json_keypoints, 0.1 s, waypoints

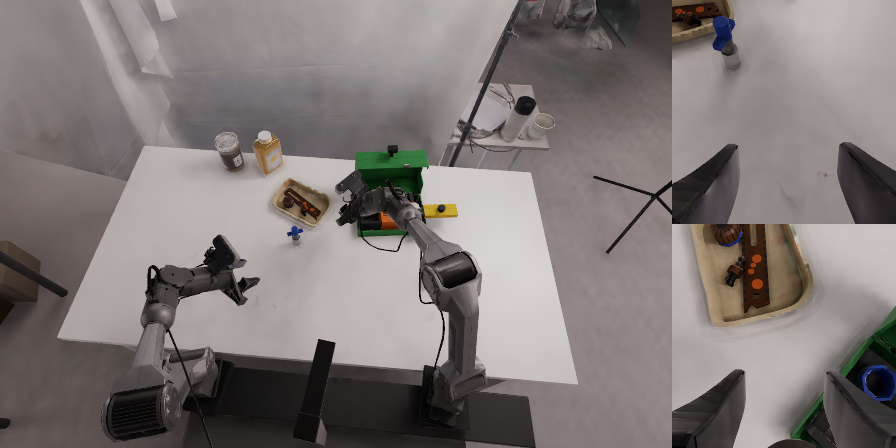R 458 -40 129, 39 41 -82, 72 -69 -1, 46. L 221 210 171, 46 -53 -71, -75 -66 0, 55. Camera -150 -30 1059, 51 2 -86, 6 -100 1
{"right": {"points": [411.2, -90.0, 227.9, 433.7, -17.2, 129.4, 481.4, -63.1, 128.7]}, "left": {"points": [165.4, 273.8, 256.0, 192.6, 185.2, 171.2, 249.0, 234.2, 171.0]}}

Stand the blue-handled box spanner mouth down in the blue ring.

{"right": {"points": [394.1, -42.5, 225.2, 416.5, 29.3, 126.1, 464.0, -15.6, 125.9]}, "left": {"points": [165.6, 273.9, 256.3, 192.7, 185.4, 171.2, 249.4, 234.3, 171.3]}}
